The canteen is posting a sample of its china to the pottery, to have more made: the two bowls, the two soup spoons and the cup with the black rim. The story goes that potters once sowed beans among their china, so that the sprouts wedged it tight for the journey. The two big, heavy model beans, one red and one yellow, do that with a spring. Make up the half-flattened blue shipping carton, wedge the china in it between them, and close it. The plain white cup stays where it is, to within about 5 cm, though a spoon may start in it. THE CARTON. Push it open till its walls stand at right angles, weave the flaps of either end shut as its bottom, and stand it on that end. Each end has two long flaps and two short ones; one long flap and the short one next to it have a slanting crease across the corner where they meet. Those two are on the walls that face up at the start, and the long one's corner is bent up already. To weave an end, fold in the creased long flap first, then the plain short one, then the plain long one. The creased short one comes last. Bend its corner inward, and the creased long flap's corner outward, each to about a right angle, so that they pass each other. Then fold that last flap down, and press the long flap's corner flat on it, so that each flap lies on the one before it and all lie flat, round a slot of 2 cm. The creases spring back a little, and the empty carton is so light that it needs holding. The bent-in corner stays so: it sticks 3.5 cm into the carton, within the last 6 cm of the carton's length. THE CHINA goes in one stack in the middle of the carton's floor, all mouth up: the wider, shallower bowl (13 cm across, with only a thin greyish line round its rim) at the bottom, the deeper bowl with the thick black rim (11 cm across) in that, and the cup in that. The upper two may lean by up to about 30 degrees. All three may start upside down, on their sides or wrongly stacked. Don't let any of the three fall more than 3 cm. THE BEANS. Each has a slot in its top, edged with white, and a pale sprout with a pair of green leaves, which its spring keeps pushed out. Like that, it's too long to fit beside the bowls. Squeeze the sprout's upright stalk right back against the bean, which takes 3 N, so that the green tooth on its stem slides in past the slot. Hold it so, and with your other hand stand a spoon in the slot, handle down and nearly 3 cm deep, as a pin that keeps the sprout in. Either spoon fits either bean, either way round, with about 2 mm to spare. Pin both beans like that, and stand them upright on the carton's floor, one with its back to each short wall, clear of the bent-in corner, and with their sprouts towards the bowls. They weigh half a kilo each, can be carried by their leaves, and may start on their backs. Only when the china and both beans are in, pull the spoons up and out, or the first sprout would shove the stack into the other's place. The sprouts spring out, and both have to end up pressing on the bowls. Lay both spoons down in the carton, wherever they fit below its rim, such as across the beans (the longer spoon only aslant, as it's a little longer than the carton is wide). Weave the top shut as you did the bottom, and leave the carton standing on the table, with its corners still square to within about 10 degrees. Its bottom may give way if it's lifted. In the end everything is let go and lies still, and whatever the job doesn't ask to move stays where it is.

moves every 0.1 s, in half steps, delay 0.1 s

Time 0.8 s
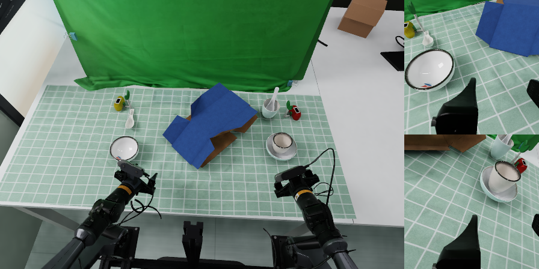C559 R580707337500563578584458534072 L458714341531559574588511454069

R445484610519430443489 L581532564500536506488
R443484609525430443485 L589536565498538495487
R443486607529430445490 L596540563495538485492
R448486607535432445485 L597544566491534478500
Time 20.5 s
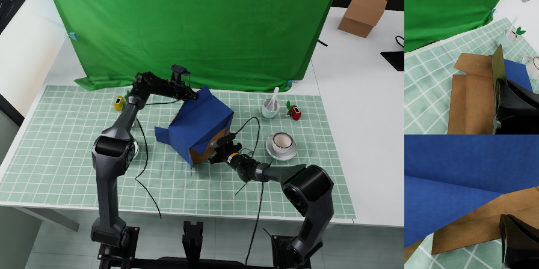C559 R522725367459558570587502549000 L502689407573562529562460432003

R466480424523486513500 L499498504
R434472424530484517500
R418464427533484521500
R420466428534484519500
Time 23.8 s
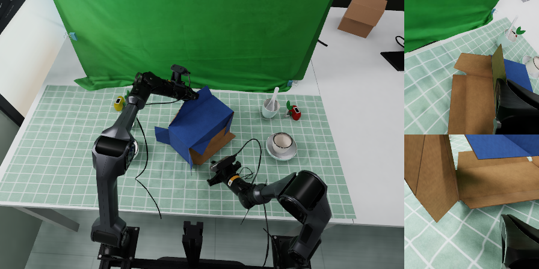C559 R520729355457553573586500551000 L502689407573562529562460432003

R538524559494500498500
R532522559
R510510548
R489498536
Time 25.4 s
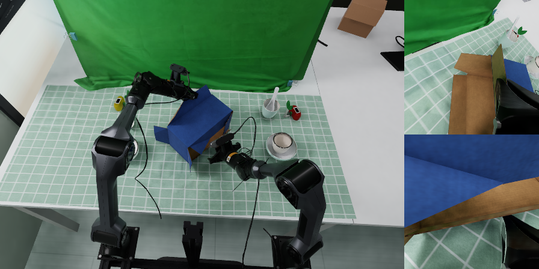C559 R520729374459558570587501550000 L501689408572563530562461432003

R523470432512494509500 L506500496
R501468423513492511500 L506500496
R461454426520486516500 L503500497
R431444427527484520500 L503500497
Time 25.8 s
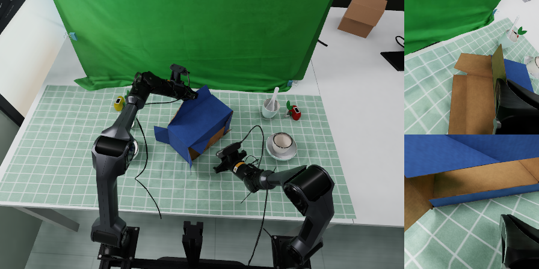C559 R522726361454553571584500554000 L501689408572563530562461432003

R418438429528484523500 L504500495
R418436429530484522500 L506500496
R446452455520490516500 L505500498
R473468480512496509500 L503500497
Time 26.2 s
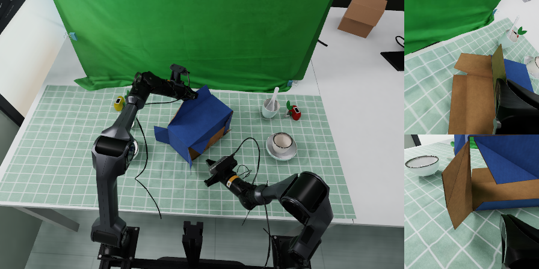C559 R509719349442537573578501562000 L501689408572562530562461432003

R493484495505500504500 L504500495
R496488499 L506500496
R498488499 L503500497
R496490499 L503500497
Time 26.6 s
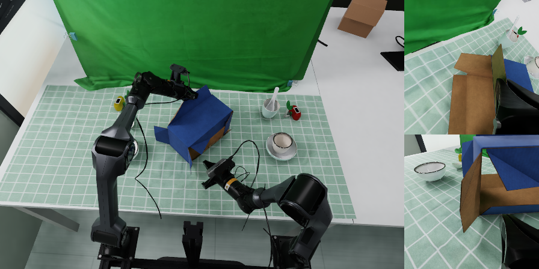C559 R509718349442535573578500562000 L501689408572563530562461432003

R496490499 L503500497
R496490499 L504500495
R496490499 L503500497
R496490499 L503500497
R496490499 L503500497
R498492499 L503500497
R500496500 L503500497
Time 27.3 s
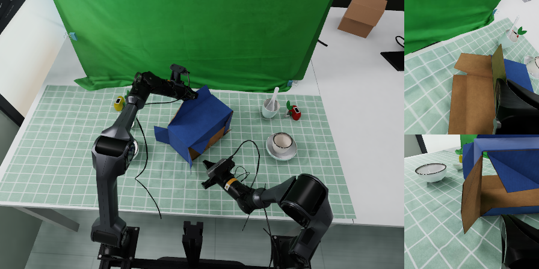C559 R509717349441535573578500562000 L501689408572563530562461432003

L503500497
L503500497
R486498514 L502500501
R471496528 L499500502
R460498539
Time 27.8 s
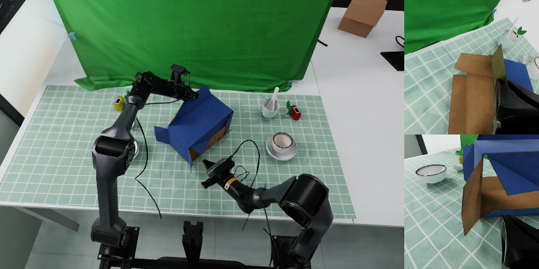C559 R507715351441533574578501562000 L501689408572562530562461432003

R457506542
R484498526
R510486512495502496500
R528474506
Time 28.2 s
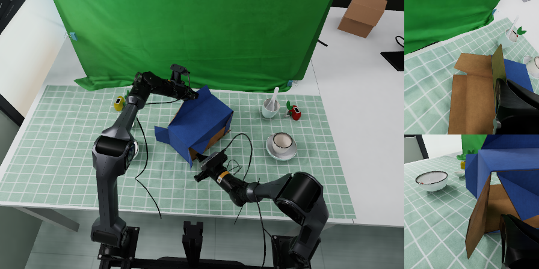C559 R503714355441533574578501562000 L501689408572562530562461432003

R530464505
R526456512
R519452518
R512468515
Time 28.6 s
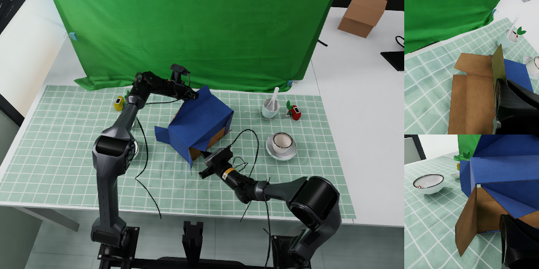C559 R507708356442535574579501561000 L501689408572562530562460432003

R502480511
R517490477499498502500
R535494445496496505500
R503496422480484514500
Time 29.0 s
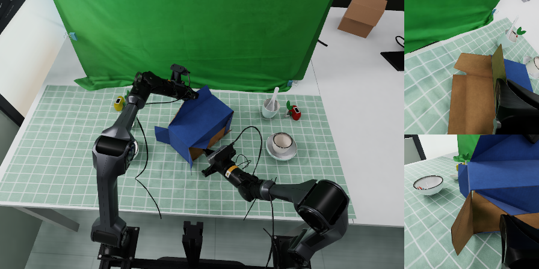C559 R511705353442535573579501562000 L501689408572562529562460432003

R457496414464472523500
R421496413453462529500
R409502411449458528500
R420500440460468521500
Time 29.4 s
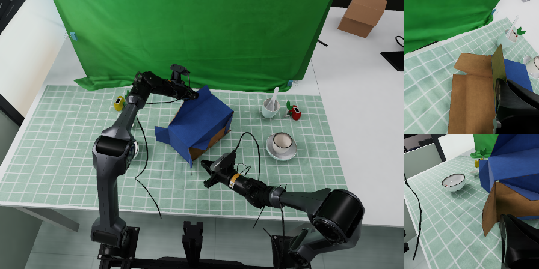C559 R502704340425538554565527571000 L501689408572562529562460432003

R435498468471478515500
R453506500483490505500
R463508518492496499500
R468508529
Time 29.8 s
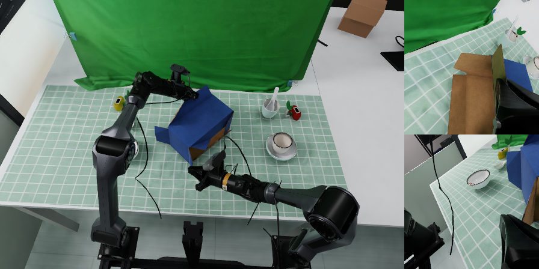C559 R493703337417537543556540573000 L501689408572562529562460432003

R469508533
R492512527
R514514520
R530516517
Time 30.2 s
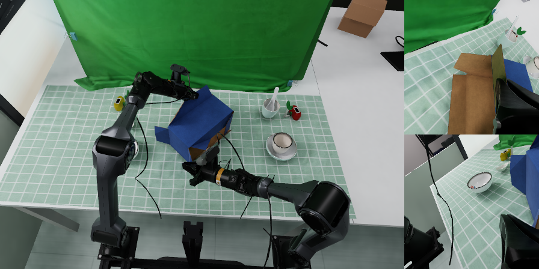C559 R490703340417537542555540573000 L501689408572562529562460432003

R535516515
R536512513
R533508514
R532510518
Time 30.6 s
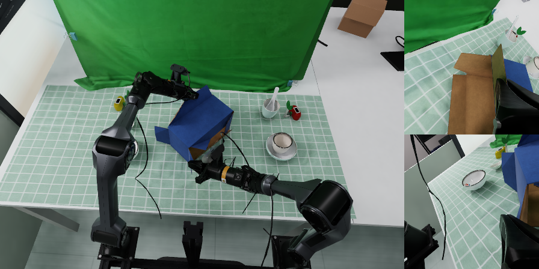C559 R495705342418539542556539573000 L501689408572562529562460432003

R530512522
R524514526
R519518528
R513524533
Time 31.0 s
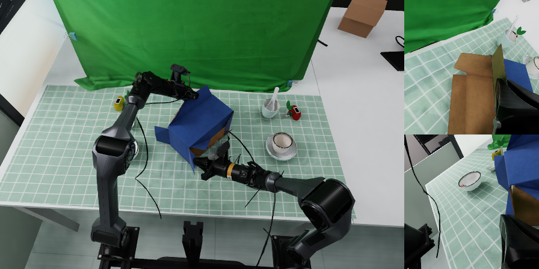C559 R500706346418538542556539573000 L501689408572562529562460432003

R506524536
R505520527
R504512518
R502508511
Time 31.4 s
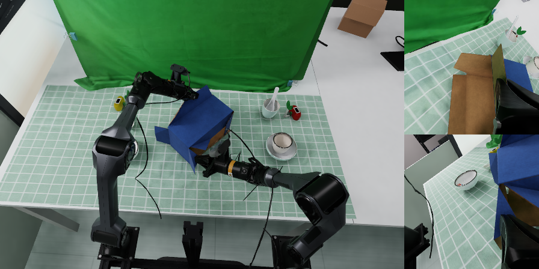C559 R501708349417538541555540573000 L501689408572562529562460432003

R502506511
R521514482501502496500
R541520453503504492500
R518546440518514479500
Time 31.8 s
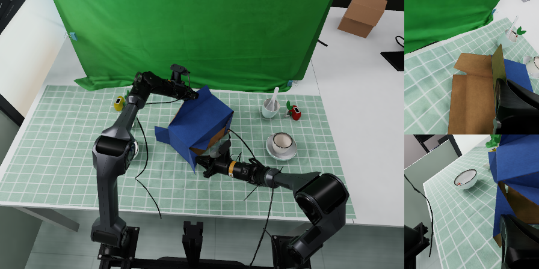C559 R503710346418540542556539573000 L501689408572562529562460432003

R485558448530522471500
R478550468529518474500
R474566473531524467500
R463578467535528462500
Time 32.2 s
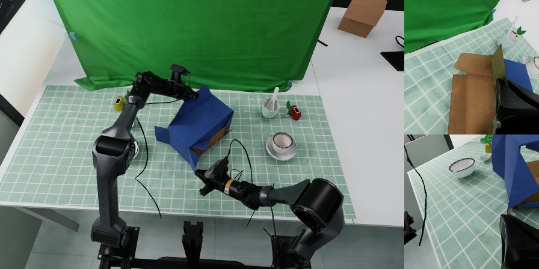C559 R500718338428542555566519572000 L501689408572562529562460432003

R473560475529522468500
R491530495518516481500
R499506508506508496500
R495500507
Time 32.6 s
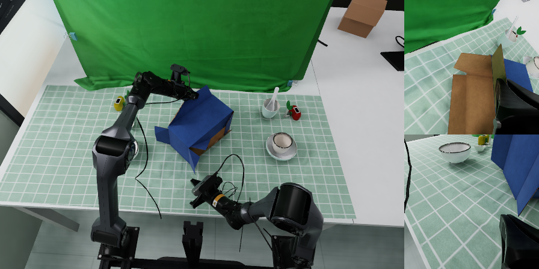C559 R497725334440544566574501567000 L501689408572562529562460432003

R494502504
R495502502
R495504502
R495504502
R495504502
R495504502
R495504502
R496502500
